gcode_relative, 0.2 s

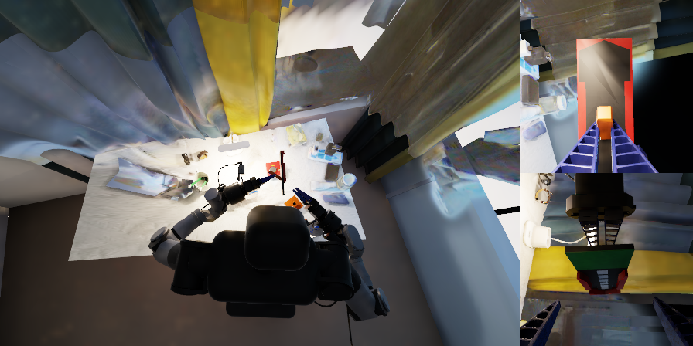R 291 -140 272, 61 79 8, -17 3 99, 99. L 357 -43 275, 48 -87 12, -18 4 98, 14. Camera 42 21 1297, 30 0 -95, 3 -100 1

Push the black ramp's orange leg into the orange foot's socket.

T1 G91 G1 X0.6 Y1.9 Z0.1 A-0.6 B-0.5 C0.3 S98.4
T2 G91 G1 X0.3 Y-0.1 Z0.2 A0.0 B0.0 C0.0 S0.0
